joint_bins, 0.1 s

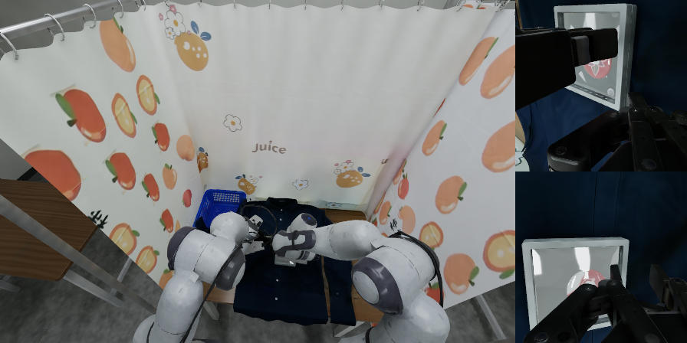R joints -6 15 33 -141 27 159 2, 429 -35 58, -4 32 -95, 4 95 32, 34. L joints -35 29 12 -124 -82 137 47, 492 -9 28, -1 -66 -75, 4 75 -66, 1. Camera -50 42 1152, 70 3 -71, 4 -100 -1

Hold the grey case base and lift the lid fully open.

144 129 114 132 104 121 155 98 129 128 128 128 127 128 129 1
